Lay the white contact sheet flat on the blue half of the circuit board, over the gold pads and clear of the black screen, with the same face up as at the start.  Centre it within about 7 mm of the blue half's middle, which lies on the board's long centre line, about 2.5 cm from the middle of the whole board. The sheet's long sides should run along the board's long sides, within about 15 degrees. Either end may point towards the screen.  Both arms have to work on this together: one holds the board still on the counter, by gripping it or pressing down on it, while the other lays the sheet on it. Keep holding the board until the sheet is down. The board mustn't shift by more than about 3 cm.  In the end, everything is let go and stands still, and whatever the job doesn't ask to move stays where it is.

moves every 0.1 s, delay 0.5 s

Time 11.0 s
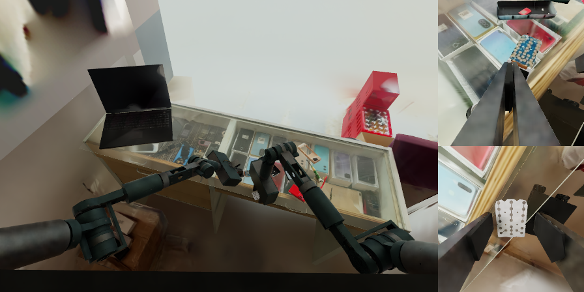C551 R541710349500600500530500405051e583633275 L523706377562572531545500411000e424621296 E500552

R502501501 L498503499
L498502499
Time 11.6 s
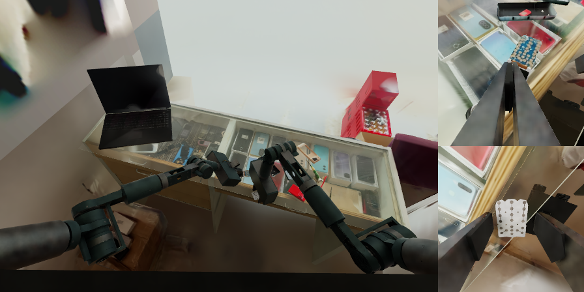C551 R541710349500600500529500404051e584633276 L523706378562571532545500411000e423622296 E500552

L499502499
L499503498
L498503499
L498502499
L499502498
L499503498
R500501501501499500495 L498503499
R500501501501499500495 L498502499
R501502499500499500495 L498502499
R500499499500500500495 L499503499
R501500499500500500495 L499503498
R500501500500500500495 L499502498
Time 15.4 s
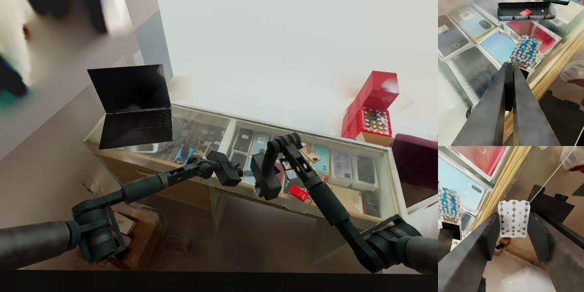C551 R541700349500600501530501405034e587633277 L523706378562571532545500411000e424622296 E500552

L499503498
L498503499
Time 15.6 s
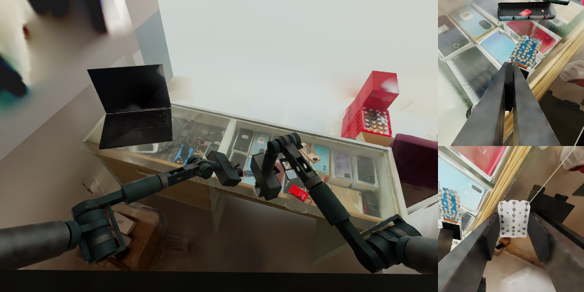C551 R541699349500600501530501405034e587633277 L523706378562571532545500411000e423622296 E500552

L499503499
L499502498
L499502498
L499503498
L498503499
L498503499
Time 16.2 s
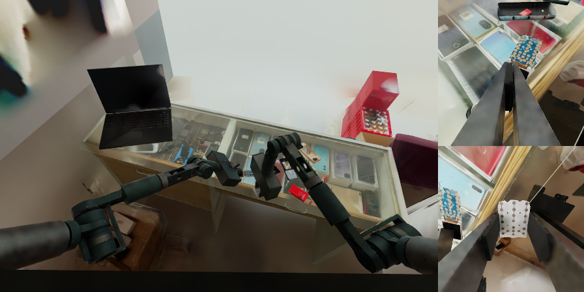C551 R541699349500600501530501405034e587633277 L523706378562571532545500411000e423622296 E500552

R501501504e499498504 L499502499
R501502514500503500500e497493512 L499502499
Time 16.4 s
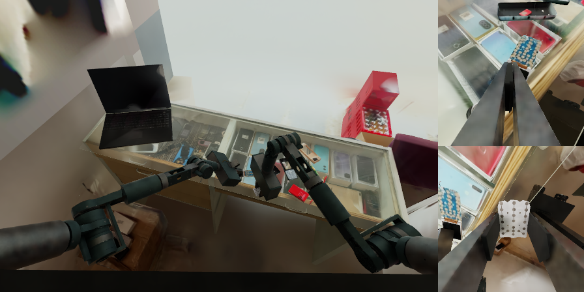C551 R541699349500600501530501405034e587633277 L523706378562571532545500411000e423622296 E500552

R502504527500507500500e494486522 L499503498
R502504536500509499500e492479530 L498503498
R502502540500511500500e490474534 L499502499
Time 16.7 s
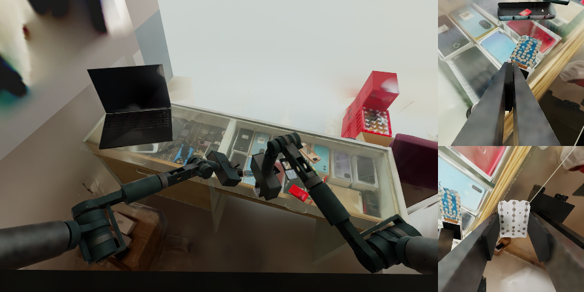C551 R541699349500600501530501405034e587633277 L523706378562571532545500411000e423622296 E500552

R502500540500511500500e490471533 L499503499
R502499535500511500500e490470531 L499503499
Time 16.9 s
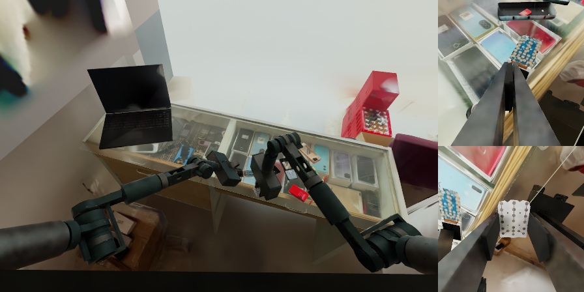C551 R542700351501600501528500404034e587632279 L523706378562571532545500411000e423622296 E500552

R501497528500509500500e492473526 L498502498
R501496520500507500500e494478519 L498502498
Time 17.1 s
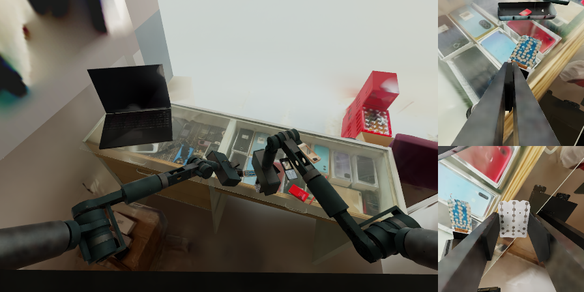C551 R543702359501600501522500402034e586628285 L523706378562571532545500411000e423622296 E500552

R500497512500505500500e497487511 L499503499
R500499505e499495504 L499503499
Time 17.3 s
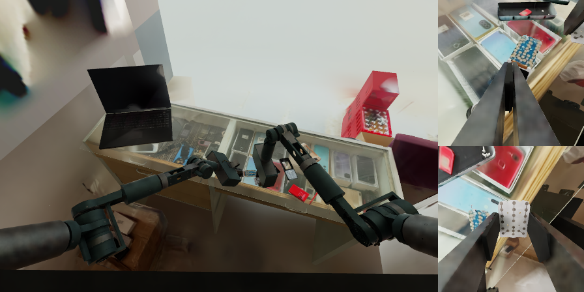C551 R544702367501600500513500401034e583622292 L523706378562571532545500411000e424622296 E500552

L499502499
L499502498
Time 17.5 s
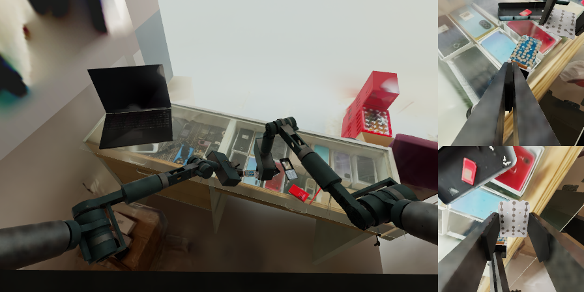C551 R544702373501600500506500400034e582616297 L523706378562571532545500411000e423622296 E500552

L498503498
L498503499
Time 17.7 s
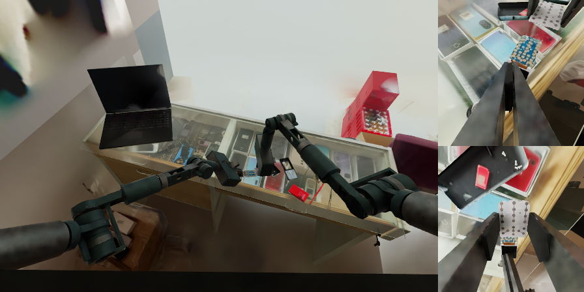C551 R544701376501600501502500400034e581612300 L523706378562571532545500411000e423622296 E500552

L499502499
L499502499
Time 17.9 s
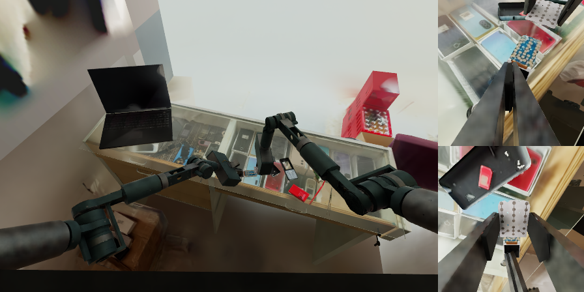C551 R544701376501600500501500400034e580612301 L523706378562571532545500411000e424622296 E500552

L499503499
L499503499
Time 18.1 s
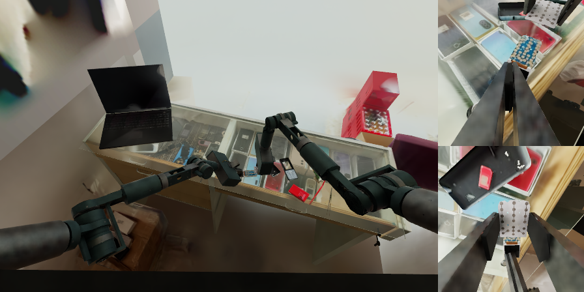C551 R544701376501600500501500400034e580612301 L523706378562571532545500411000e423622296 E500552

L499503498
L498502498
L498502498
L498503498
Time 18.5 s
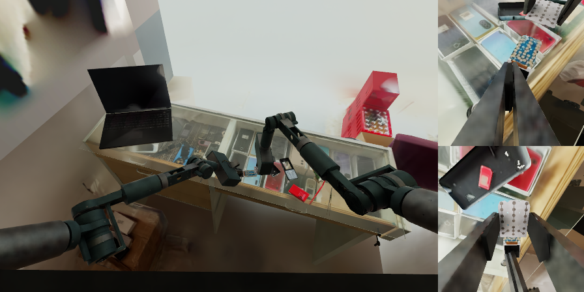C551 R544701376501600500501500400034e580612301 L523706378562571532545500411000e424622296 E500552

L499503499
L499503499
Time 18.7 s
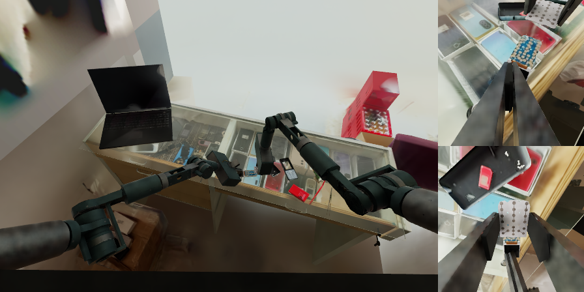C551 R544701376501600500501500400034e580612301 L523706378562571532545500411000e424622296 E500552

R496502499 L499503499
R493504500500499500500 L499502499
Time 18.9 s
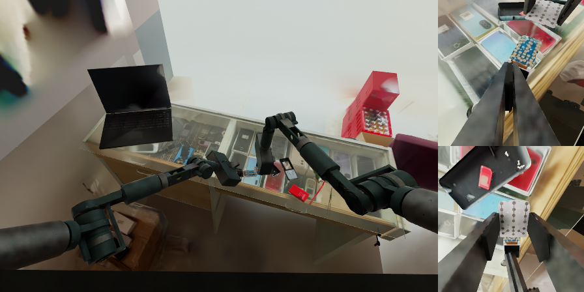C551 R544701376501600500501500400034e580612301 L523706378562571532545500411000e423622296 E500552

R491505500 L499502499
R492504500 L499503498
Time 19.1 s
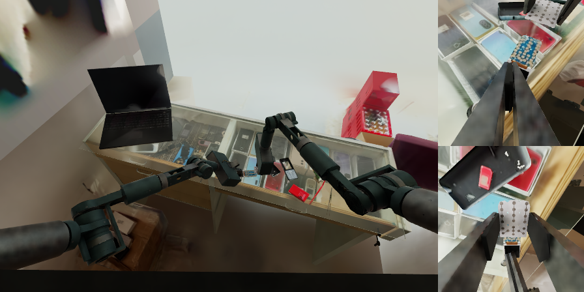C551 R544701376501600500501500400034e580612301 L523706378562571532545500411000e423622296 E500552

R493503500 L498503498
R494503500 L499502498
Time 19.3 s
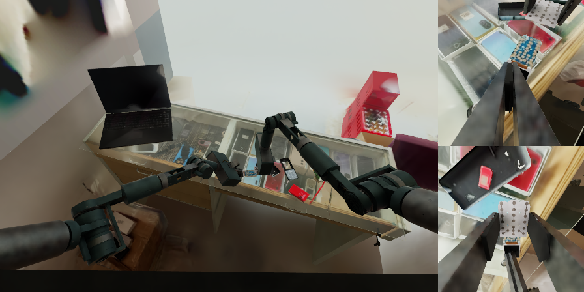C551 R544702376501600500501500400034e580611301 L523706378562571532545500411000e423622296 E500552

R494503500500499500500 L499502499
R496502500 L499503499
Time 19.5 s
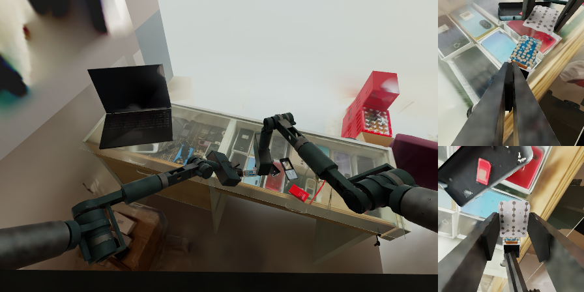C551 R542703376501600500502500400034e578610302 L523706378562571532545500411000e424622296 E500552

R496502500 L499503499
R496503500 L499503498
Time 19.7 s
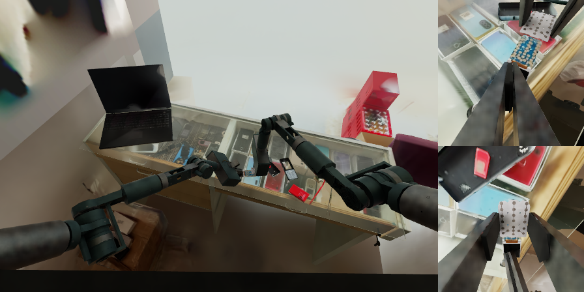C551 R541704376501600500502500400034e577608302 L523706378562571532545500411000e423622296 E500552

R496502500 L498502498
R497502500 L498502499
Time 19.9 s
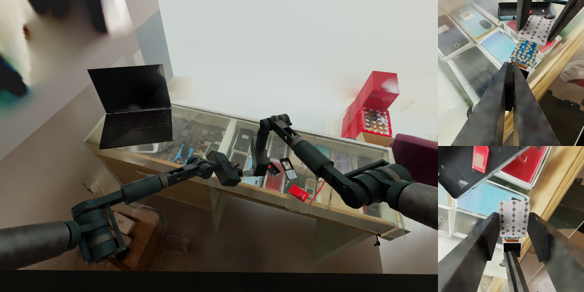C551 R539704376501600500502500400034e576607303 L523706378562571532545500411000e423622296 E500552

R497503500 L499503499
R497503500 L499503498
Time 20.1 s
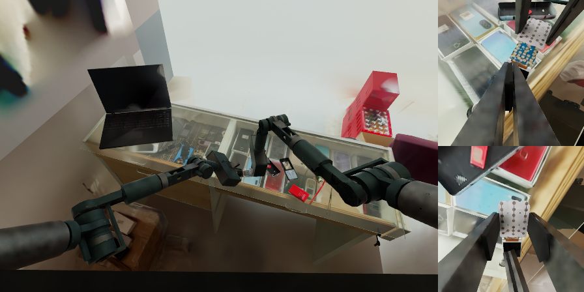C551 R539705376501600501502500400034e575606304 L523706378562571532545500411000e424622296 E500552

R496502500 L498503498
R497502500 L499503499
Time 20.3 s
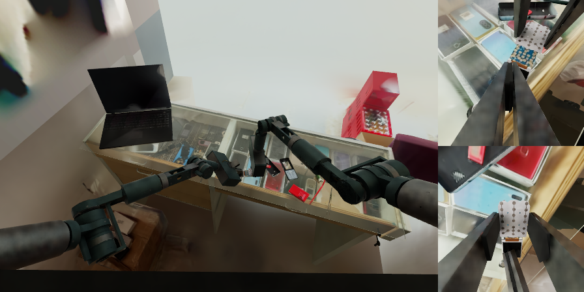C551 R538705376501600500502500400034e574604304 L523706378562571532545500411000e423622296 E500552

R497501500 L499502499
R498502500500499500500e497491504 L499502499
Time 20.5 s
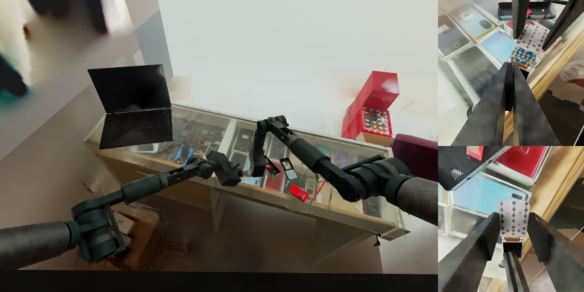C551 R537706377501600501502500400034e573603305 L523706378562571532545500411000e423622296 E500552

R498503500 L499503498
R499503500 L498503498
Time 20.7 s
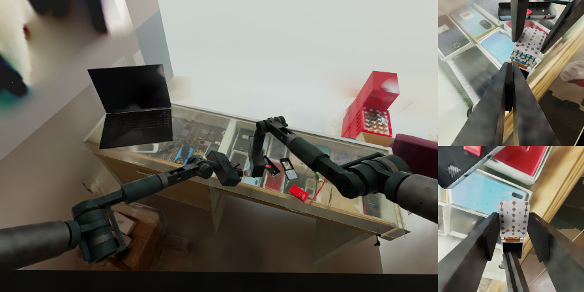C551 R537707377501600501502501400034e572600306 L523706378562571532545500411000e424622296 E500552

R498503500 L498503498
R498502500 L499502499e496507499
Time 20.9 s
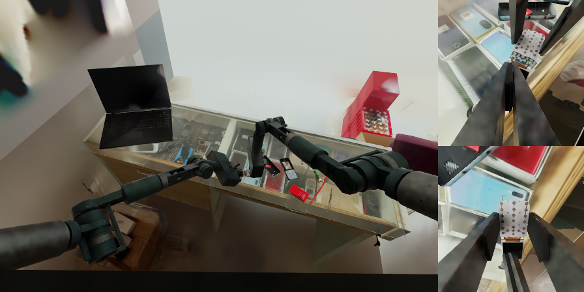C551 R536707377501600501502501400034e571598307 L523706378562571532545500411000e424622296 E500552

R499502500 L499504499
L499503499
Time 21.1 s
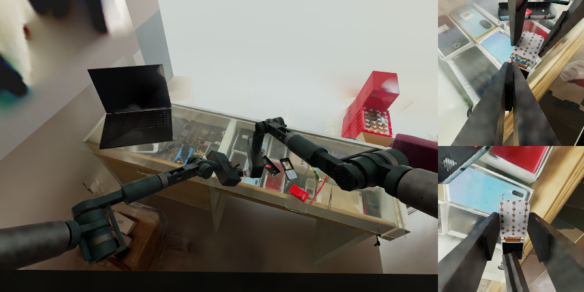C551 R536708377501600501503501400034e570597308 L523706378562571532545500411000e423622296 E500552

L499503499
L499503499
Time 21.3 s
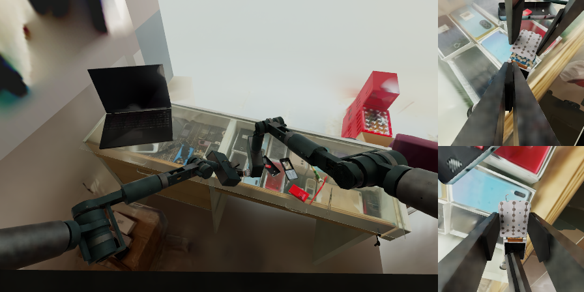C551 R536708377501600501503501400034e570597308 L523706377562572532545500411000e423623296 E500552

L499503499
L499503498
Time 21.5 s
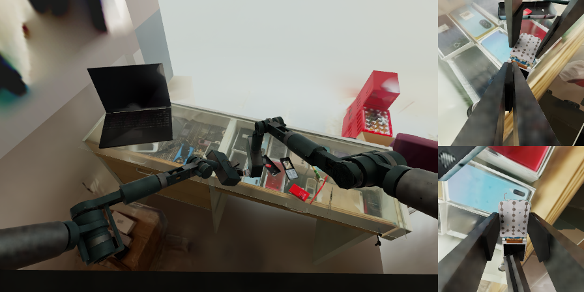C551 R536707377501600501503501400034e570596308 L523705377562572532545500411000e422622296 E500552

L499503498
L498503499
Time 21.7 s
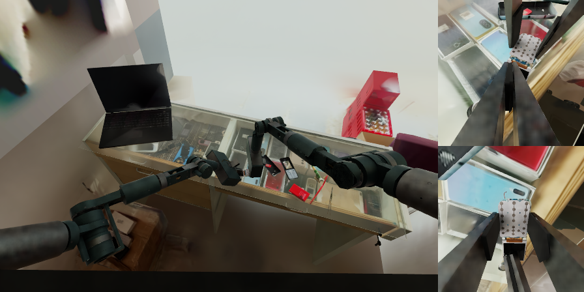C551 R535707377501600501503501400034e570596308 L523705378562572532545500411000e422622296 E500552

L498503499
L499503499
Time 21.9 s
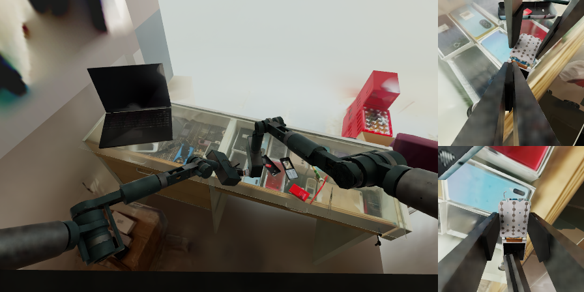C551 R535707377501600501503501400034e570596308 L523705378562572532545500411000e423622296 E500552

L499503499
L499503499
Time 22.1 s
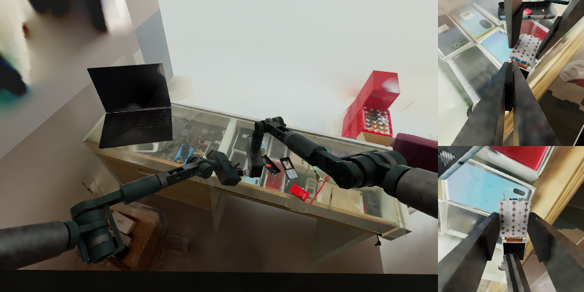C551 R535707377501600501503501400034e570596308 L523705378562572532545500411000e422622296 E500552

R500501500500500500516 L499503498
R500501500500500500516 L499503499
R500500500500500500506 L499503499
L499503499
L498503499
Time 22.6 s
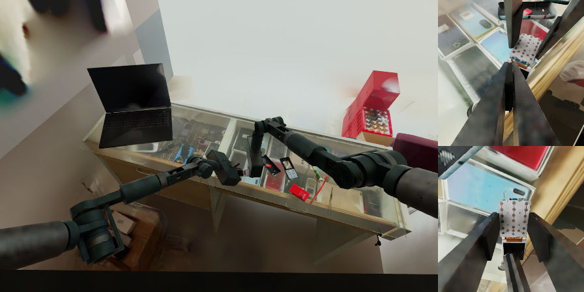C551 R535707377501600501503501400034e570596308 L523705378562572532545500411000e422622296 E500552

L498503498
R500495500500500500515 L499503498
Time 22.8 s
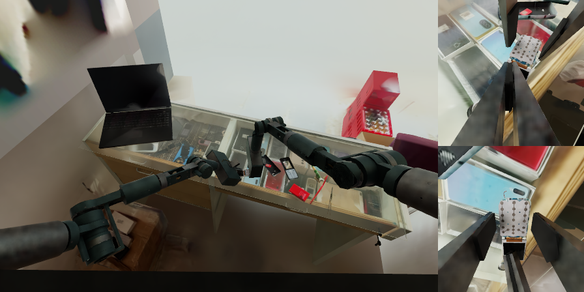C551 R535707377501600501503501400049e570596308 L523705378562572532545500411000e423622296 E500552

R500489501500500500515 L499503499
R500489501 L499501499e505491499
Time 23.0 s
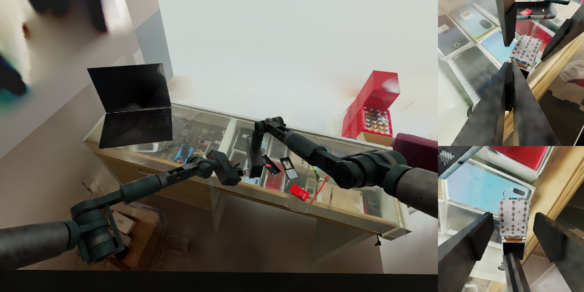C551 R535707377501600501503501400049e570596308 L523705378562572532545500411000e423622296 E500552

R502489501501500500515 L500497499e508485500
R501487499500500500515 L502491499
